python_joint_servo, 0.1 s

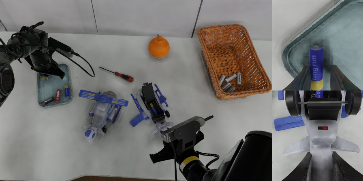R joints 58 119 -18 28 -62 4, 259 -73 61, 72 41 -56, 49 -87 0, 16. L joints 1 135 -96 15 50 15, 464 366 23, 6 21 -98, -35 -91 -21, 21. Camera 16 0 761, 48 4 -88, 7 -100 0
right.servo_j([1.009, 2.068, -0.310, 0.490, -1.086, 0.071])
right.gripper.move(0.016)
left.servo_j([0.020, 2.358, -1.680, 0.255, 0.879, 0.266])
left.gripper.move(0.021)

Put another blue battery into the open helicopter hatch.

right.gripper.move(0.000)
left.servo_j([0.020, 2.367, -1.664, 0.280, 0.846, 0.241])
